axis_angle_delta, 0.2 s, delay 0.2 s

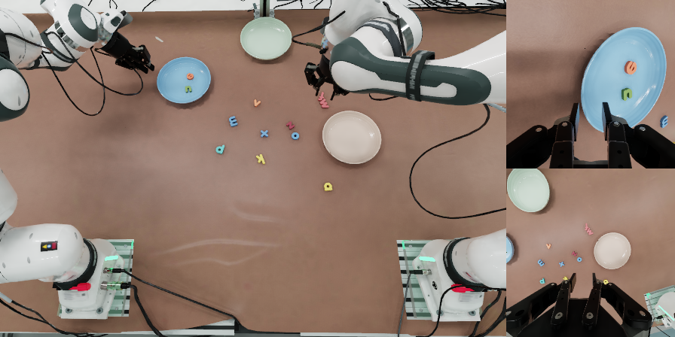R 435 -157 272, 0 0 -100, -35 -94 0, 39. L 659 417 89, -1 -47 -88, -1 -88 47, 29. Camera -50 26 1044, 33 2 -94, 0 -100 -2

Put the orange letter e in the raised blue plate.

right position: 0.0 0.0 0.0; rotation: 0.24 -0.30 0.92 0.1; gripper: 3.9
left position: -0.5 0.9 4.4; rotation: 0.99 0.11 -0.11 0.5; gripper: 2.8
